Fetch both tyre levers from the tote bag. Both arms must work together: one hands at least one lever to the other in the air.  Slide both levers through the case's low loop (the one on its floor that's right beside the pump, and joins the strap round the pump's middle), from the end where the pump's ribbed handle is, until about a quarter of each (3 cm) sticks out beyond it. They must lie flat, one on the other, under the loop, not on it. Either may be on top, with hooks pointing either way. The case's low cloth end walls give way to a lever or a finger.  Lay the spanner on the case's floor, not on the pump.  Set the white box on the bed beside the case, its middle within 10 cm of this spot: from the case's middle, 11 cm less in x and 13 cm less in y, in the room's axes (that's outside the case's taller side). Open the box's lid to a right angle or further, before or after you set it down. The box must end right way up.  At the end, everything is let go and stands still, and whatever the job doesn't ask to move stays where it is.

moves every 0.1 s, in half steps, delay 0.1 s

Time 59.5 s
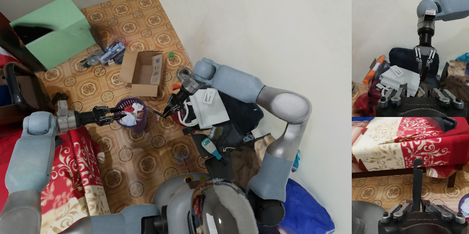C570 R483715331438565456457519588017e596637310 L446688329584542534547476415033e403630220

R459462489490506512500 L539482496508504482500
R469470492491506508490 L530484497507504485500
R477476493492504506490 L524490497506502489500
R479478493494502506504 L521492498505502491500e483530488
R483482495496502505500 L518494497504502493500e483532488
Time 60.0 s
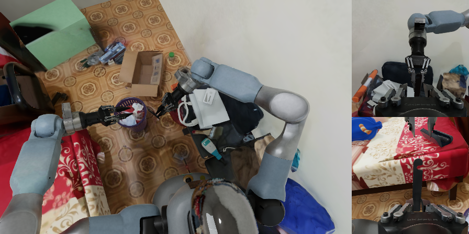C570 R476708330432557454459522588017e595638311 L453685328589531534542476413033e400635218

R485486495 L513492498504502495500
R487486494497502503490 L513494498502502494500
R487486494 L511494497502500494500
R489486496497502503504 L511496497502500494500
R489486496 L511496497504502495500
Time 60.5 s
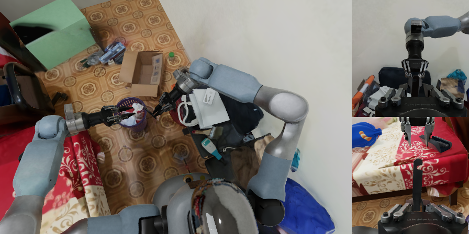C570 R472704329430554454460523589017e595639312 L456683328590526534540476412033e398639216

R492492498497500501500 L506498500e489522494
R497496497497500501490e505510504 Le491520495
Re507510504
R500498500499500502504
hold
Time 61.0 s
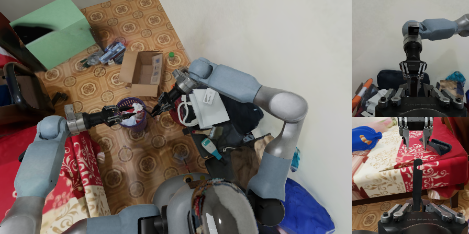C570 R471704328429553453460524588017e595640312 L456683328591524534540477411033e396641216

hold
R502498501500500500490
hold
R500498500500500500504
hold
